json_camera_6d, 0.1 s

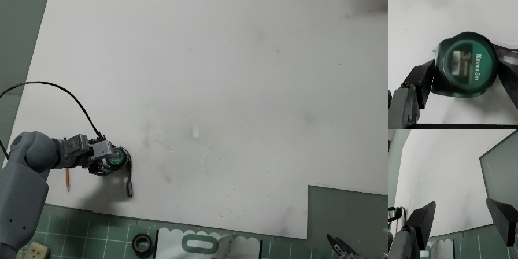R 368 288 1043, -45 -60 66, 64 30 71, 60. L -230 85 1177, 48 11 87, 26 93 -25, 63. Camera 1199, 0 -27 -96
{"right": {"position": [0.368, 0.288, 1.043], "rotation": [0.625, -0.741, -0.244, 0.636, 0.303, 0.710], "gripper": 0.060}, "left": {"position": [-0.230, 0.085, 1.177], "rotation": [0.839, -0.345, -0.421, 0.257, 0.933, -0.254], "gripper": 0.063}}

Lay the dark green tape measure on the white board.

{"right": {"position": [0.368, 0.288, 1.043], "rotation": [0.625, -0.741, -0.244, 0.636, 0.302, 0.710], "gripper": 0.060}, "left": {"position": [-0.231, 0.087, 1.196], "rotation": [0.838, -0.350, -0.418, 0.262, 0.931, -0.255], "gripper": 0.023}}
